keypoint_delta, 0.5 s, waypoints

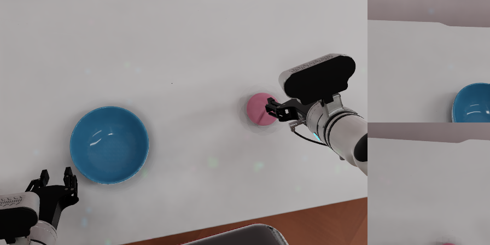R 185 906 256, -16 86 48, 94 -2 34, 62. L -216 925 122, -1 72 69, 99 -9 11, 34. Camera 1068, 0 97 23, 100 0 0

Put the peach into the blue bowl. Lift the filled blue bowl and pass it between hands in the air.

R488495492505514471504515475 L509494488507511488498511489
